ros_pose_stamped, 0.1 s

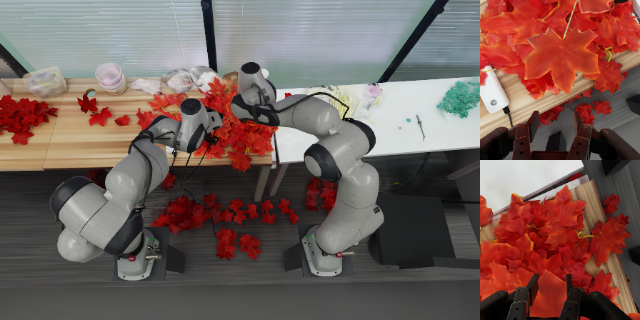R 559 -78 197, 1 1 -100, -93 36 0, 40. L 418 106 229, 15 -6 -99, -45 -89 -1, 51. Camera -175 -14 1323, 41 -3 -91, -2 -100 2
right_pose: {position: {x: 0.5586, y: -0.0783, z: 0.1973}, orientation: {x: -0.565, y: 0.825, z: 0.004, w: 0.007}}
right_gripper: {position: 0.0402}
left_pose: {position: {x: 0.4176, y: 0.1063, z: 0.2292}, orientation: {x: 0.970, y: -0.229, z: 0.083, w: 0.012}}
left_gripper: {position: 0.0514}

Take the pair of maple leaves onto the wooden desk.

right_pose: {position: {x: 0.5576, y: -0.0810, z: 0.1989}, orientation: {x: -0.542, y: 0.840, z: -0.002, w: -0.004}}
right_gripper: {position: 0.0222}
left_pose: {position: {x: 0.4281, y: 0.0951, z: 0.2333}, orientation: {x: 0.971, y: -0.223, z: 0.088, w: 0.021}}
left_gripper: {position: 0.0519}
